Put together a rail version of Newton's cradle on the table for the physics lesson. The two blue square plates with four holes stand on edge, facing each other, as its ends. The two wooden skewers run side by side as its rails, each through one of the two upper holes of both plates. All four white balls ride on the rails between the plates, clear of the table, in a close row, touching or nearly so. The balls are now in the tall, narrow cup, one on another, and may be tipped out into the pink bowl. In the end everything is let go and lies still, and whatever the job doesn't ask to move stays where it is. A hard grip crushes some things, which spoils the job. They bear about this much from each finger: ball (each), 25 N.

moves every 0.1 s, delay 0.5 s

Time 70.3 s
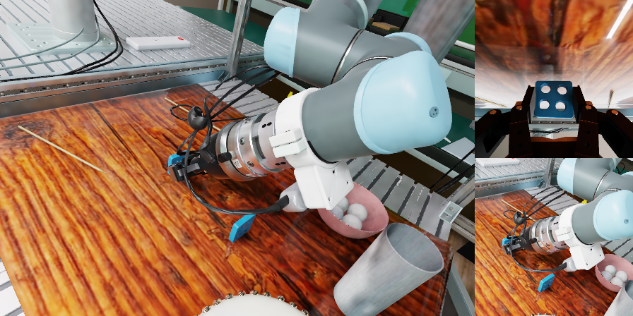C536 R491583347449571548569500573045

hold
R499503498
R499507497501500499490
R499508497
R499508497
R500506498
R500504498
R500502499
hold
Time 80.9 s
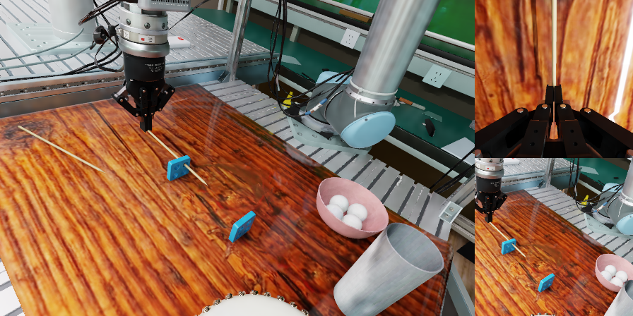C536 R467583372501600499569500572003

R523498479
R520498481
R518498483
R517498484
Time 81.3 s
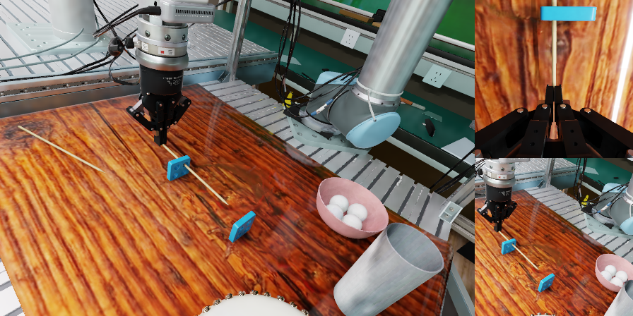C536 R477583362501600499569500572003

R515499486
R511499490
R507499494
R504499497
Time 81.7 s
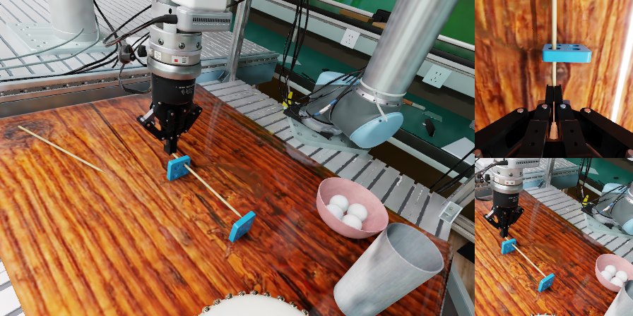C536 R483583357501600499569500572003

R502499499
R501498500500500500514
R501498500500500500512
R500499500500500500512
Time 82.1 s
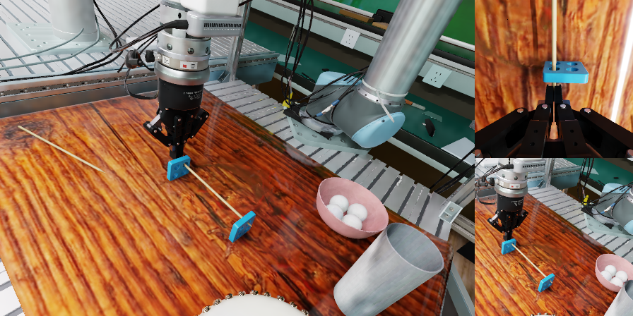C536 R487583353501600499569500572003

R500499501500500500512
R500500501500500500510
hold
hold
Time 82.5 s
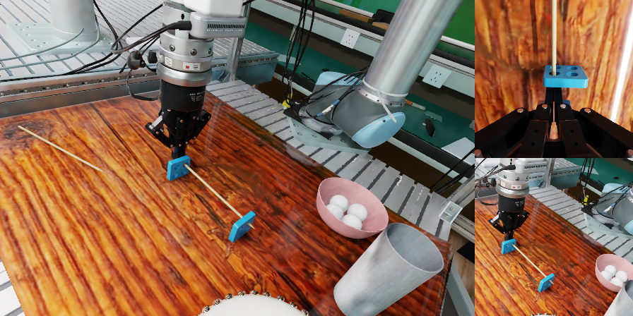C536 R488583353501600499569500572003

hold
hold
R499493501
R498485501
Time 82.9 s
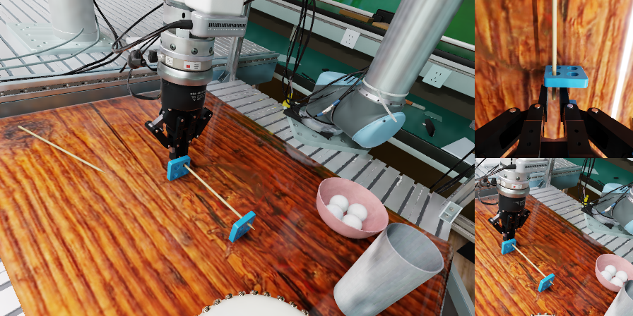C536 R488583353501600499569500572015

R485471504500499500500
R472460506500498501500
R447468508500494501500
R426479510500491501500
R409493512500489500500
R399502513500487500500
R393507513500487500500
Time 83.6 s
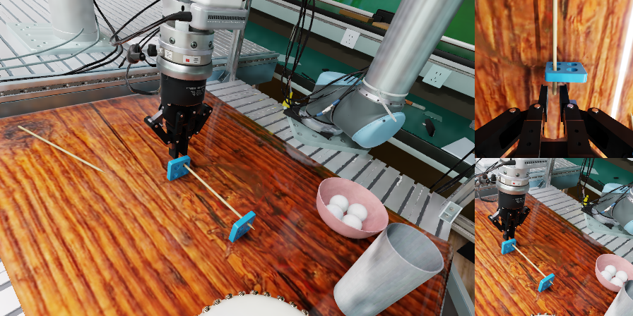C536 R487580353501600499569500572016

R391510513501486500500
R390512513501486500500
R389512513501486500500
R390512513501486500500
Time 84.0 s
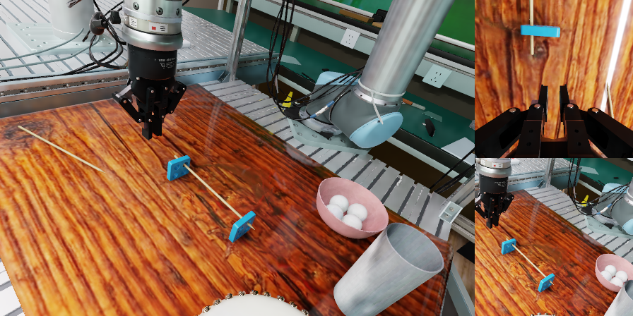C536 R474573355500600499565500576016

R391512513500486500500
R405519511500488500500
R419525510500490500500
R444528507500493500500
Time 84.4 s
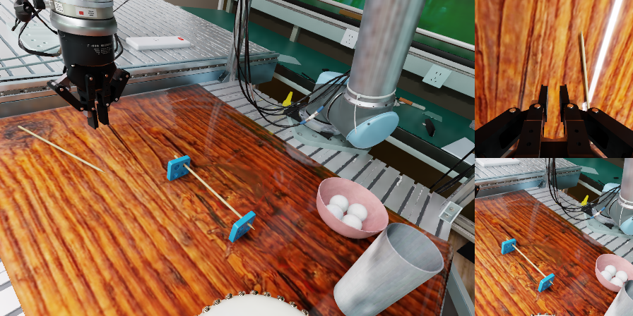C536 R445575358500600499555500583016

R465529504500495500500
R481522502
R490515501
R495509500
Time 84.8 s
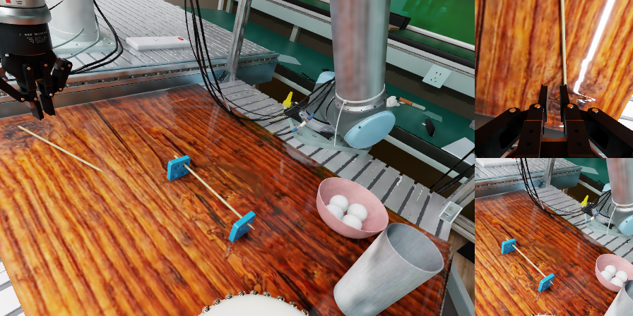C536 R422577360500600500546500589016

R497506500
R499503500
hold
hold
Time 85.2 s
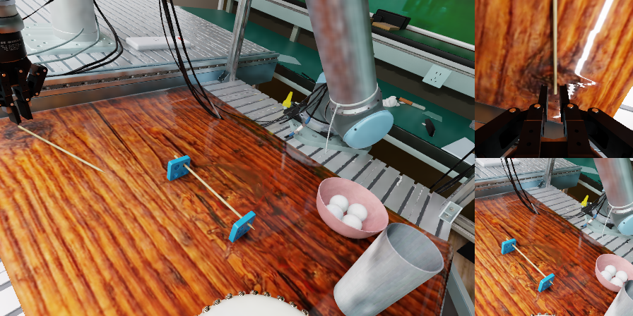C536 R409584362500600500541500591016

hold
hold
R501503500
R501506500
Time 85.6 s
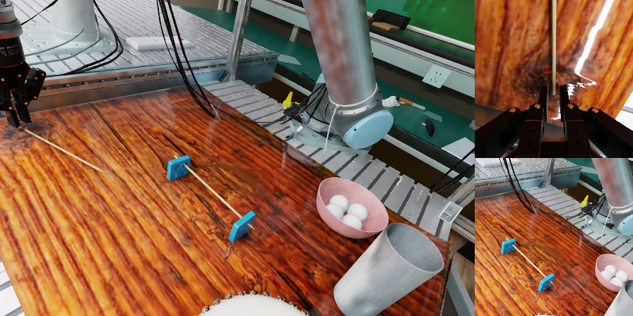C536 R408586362500600500540500592016

R501508500500501501500
R500508500
R500507500
R500505500
R500502499
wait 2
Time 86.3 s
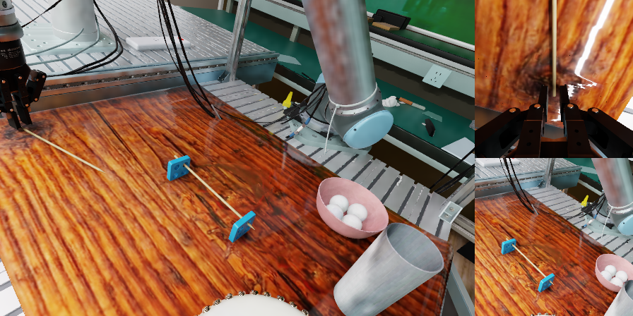C536 R408587362500600500540500591016

hold
hold
hold
hold
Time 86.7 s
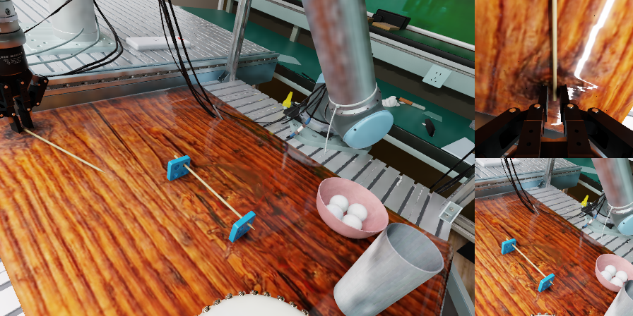C536 R408589362500600500541500591016

hold
R500498499500500500484
R500498499500500500484
R500498499500500500484
R500498499
R500499499500500500490
R500499500
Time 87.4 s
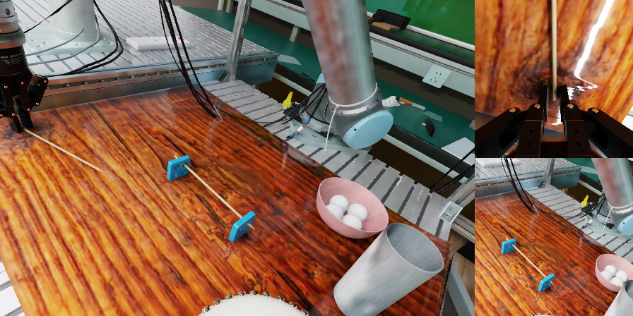C536 R408589362500600500541500591016

hold
hold
R500492500
R500484500
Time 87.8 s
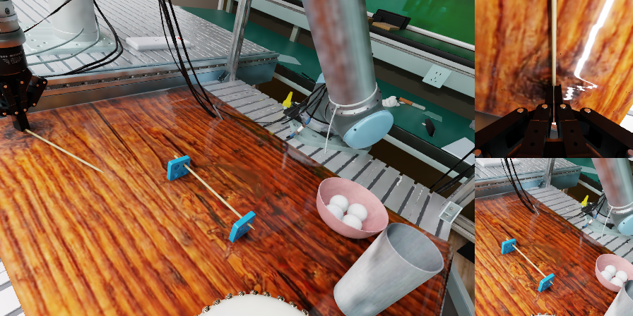C536 R408589362500600500541500591003

R516478512503504498497
R532474523505508497497
R552478538508514496497
R568484549510518494497
R577490557511521494497
R582494560512522493497
R579496556511521494497
